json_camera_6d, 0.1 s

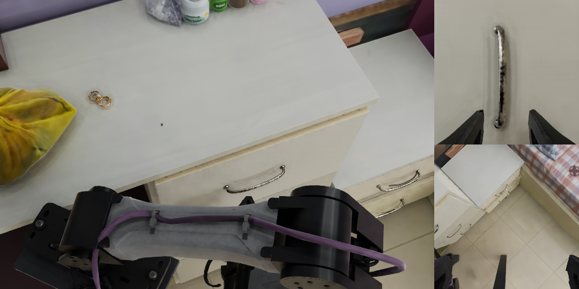R 412 -34 477, 18 3 98, 91 37 -18, 90. L 57 117 893, 12 -71 69, 11 70 70, 36. Camera 716, 1 -47 -88
{"right": {"position": [0.412, -0.034, 0.477], "rotation": [0.369, -0.928, -0.043, 0.912, 0.371, -0.176], "gripper": 0.090}, "left": {"position": [0.057, 0.117, 0.893], "rotation": [0.987, 0.005, -0.161, 0.111, 0.704, 0.701], "gripper": 0.036}}

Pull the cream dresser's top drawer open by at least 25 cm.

{"right": {"position": [0.412, -0.034, 0.477], "rotation": [0.369, -0.928, -0.043, 0.912, 0.371, -0.176], "gripper": 0.090}, "left": {"position": [0.054, 0.097, 0.907], "rotation": [0.987, 0.004, -0.158, 0.110, 0.706, 0.700], "gripper": 0.035}}
